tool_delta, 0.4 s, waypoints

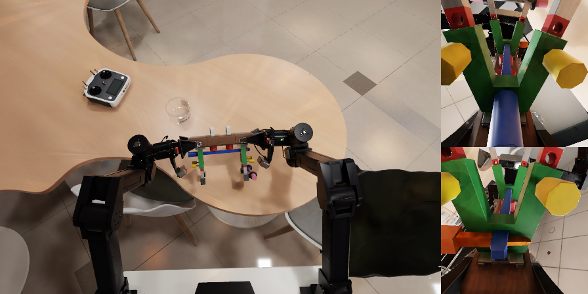R 74 729 425, -100 -4 -5, 6 -78 -62, 52. L -80 727 410, 98 -3 22, -11 79 61, 53. Camera 877, -1 88 48, 100 1 0

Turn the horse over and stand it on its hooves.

R474492510496500442489 L473508496506496557488
